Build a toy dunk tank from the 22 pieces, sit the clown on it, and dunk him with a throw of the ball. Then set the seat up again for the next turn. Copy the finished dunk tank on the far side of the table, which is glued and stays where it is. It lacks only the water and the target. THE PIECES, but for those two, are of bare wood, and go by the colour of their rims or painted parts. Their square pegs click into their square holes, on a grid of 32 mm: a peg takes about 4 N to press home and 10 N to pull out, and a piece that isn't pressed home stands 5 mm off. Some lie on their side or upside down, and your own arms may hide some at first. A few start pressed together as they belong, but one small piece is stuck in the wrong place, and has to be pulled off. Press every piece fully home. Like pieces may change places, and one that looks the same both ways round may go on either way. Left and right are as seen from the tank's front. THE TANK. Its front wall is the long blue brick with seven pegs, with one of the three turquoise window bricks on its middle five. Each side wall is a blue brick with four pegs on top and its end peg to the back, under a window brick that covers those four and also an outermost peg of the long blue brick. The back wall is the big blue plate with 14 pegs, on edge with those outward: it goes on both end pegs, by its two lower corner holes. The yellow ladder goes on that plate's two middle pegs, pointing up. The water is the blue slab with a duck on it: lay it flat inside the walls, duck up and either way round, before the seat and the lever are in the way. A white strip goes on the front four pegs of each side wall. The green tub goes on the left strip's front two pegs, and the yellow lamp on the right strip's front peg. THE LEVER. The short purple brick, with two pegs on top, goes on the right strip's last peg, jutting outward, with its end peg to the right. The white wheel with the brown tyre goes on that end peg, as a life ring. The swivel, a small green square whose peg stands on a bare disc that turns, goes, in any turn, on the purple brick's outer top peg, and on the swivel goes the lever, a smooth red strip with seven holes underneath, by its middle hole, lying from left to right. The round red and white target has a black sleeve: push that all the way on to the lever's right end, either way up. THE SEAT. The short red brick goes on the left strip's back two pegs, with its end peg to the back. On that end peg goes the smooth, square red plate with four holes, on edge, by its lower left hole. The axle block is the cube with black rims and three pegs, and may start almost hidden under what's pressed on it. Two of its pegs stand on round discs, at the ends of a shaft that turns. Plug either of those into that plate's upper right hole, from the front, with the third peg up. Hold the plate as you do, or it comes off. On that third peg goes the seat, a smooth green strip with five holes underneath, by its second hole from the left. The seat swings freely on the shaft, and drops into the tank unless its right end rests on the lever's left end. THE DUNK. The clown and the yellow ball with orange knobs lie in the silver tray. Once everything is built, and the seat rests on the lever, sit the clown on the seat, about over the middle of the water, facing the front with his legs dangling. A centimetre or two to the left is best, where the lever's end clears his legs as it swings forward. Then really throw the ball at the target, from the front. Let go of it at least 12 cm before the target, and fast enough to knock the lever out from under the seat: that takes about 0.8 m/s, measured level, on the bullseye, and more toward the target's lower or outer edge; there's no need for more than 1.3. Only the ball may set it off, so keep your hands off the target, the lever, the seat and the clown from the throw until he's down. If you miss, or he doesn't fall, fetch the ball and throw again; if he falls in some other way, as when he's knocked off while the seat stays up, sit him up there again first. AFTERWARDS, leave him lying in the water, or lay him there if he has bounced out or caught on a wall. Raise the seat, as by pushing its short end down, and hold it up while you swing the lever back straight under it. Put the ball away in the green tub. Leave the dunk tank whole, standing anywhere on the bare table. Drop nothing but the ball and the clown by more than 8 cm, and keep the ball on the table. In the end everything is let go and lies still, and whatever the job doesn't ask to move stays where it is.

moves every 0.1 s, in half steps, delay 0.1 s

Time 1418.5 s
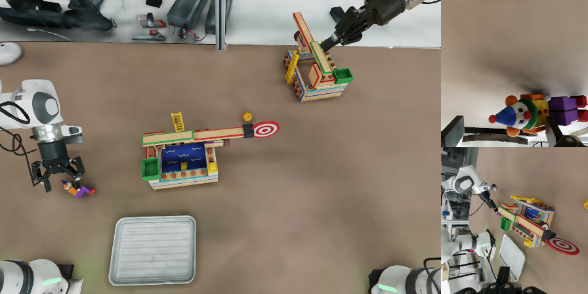C563 R566622379423558473551581531000e625563281 L373718315509567426599502513088e385574299

L522486509
L521486508
L518486509
L516486508
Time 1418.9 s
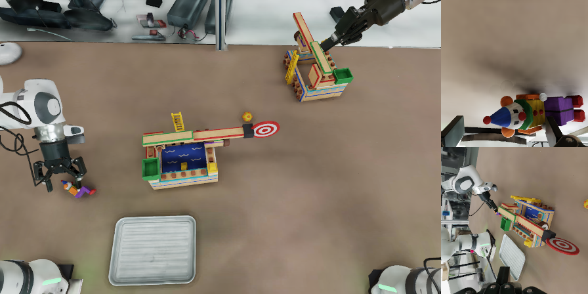C563 R566622379423558473551581531000e625563281 L375718315508567426599502513088e385574298

L513486506
L511488505
L511488505
L511488505
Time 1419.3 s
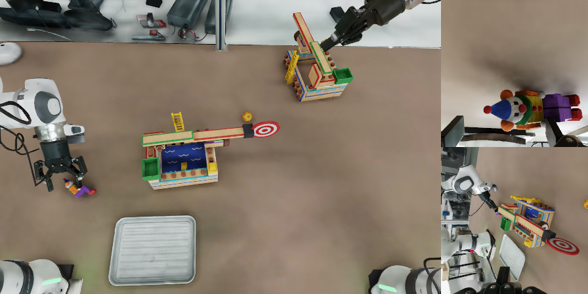C563 R566622379423558473551581531000e625563281 L375718315508567426599502513088e385573298

L511488505
L511488505
L509490504
L506492501
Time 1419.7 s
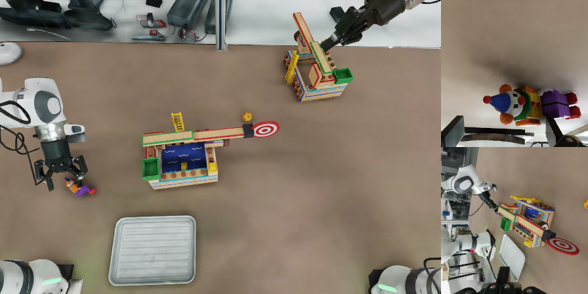C563 R566622379423558473551581531000e625563281 L376717316509567427599501513088e385573298

L503494499
L502496496
L500496496
L500498496
